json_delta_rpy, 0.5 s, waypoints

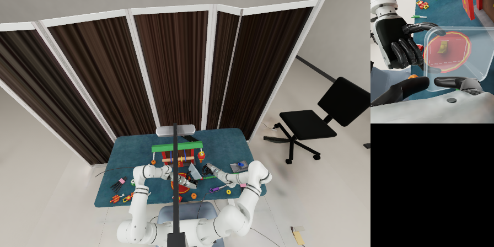R 382 -152 149, -17 82 -54, 91 -8 -41, 7, tips 3 107 102, -9 114 133, -14 82 80, -29 82 69, -48 84 66. L 387 -77 115, 88 -31 -35, -46 -48 -74, 74, tips -2 81 127, 12 144 140, 14 82 76, 29 81 63, 47 85 58. Camera -106 -20 1255, 69 -2 -73, -7 -100 -4

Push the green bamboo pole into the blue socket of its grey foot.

{"right": {"position": {"x": 11.3, "y": -59.8, "z": -40.3}, "rotation": {"roll": -30.9, "pitch": -4.5, "yaw": 14.2}, "grip": 0.12}, "left": {"position": {"x": -54.9, "y": 13.1, "z": 33.2}, "rotation": {"roll": -4.5, "pitch": 22.6, "yaw": 16.9}, "grip": 0.30, "thumb": {"thumb_x": 0.1, "thumb_y": -0.7, "thumb_z": 0.4}, "index": {"index_x": 0.1, "index_y": -0.6, "index_z": 0.0}, "middle": {"middle_x": 0.0, "middle_y": 0.0, "middle_z": -0.1}}}
